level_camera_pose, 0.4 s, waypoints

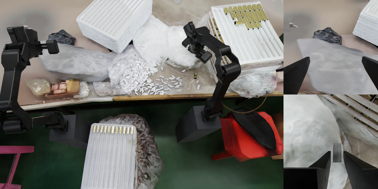R 333 892 633, 34 92 20, 62 -6 -78, 20. L -493 701 556, -6 65 76, 100 1 8, 86. Camera 989, -1 92 38, 100 1 0
R583723408534592520562494422020 L377675389494565576600501508086

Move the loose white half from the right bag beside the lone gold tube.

R583725408534592521563494422015
